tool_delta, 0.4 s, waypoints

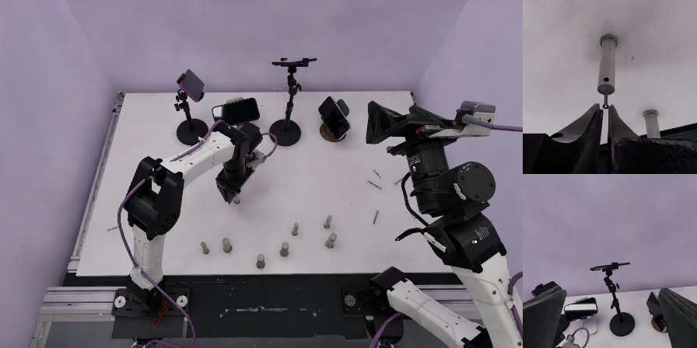R 246 464 423, -11 -28 96, 93 30 19, 87. L -92 891 464, -1 100 1, 83 1 -55, 5. Camera 960, 0 85 52, 100 0 0

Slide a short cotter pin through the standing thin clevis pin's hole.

R500500500500500500500 L506500500500500500495
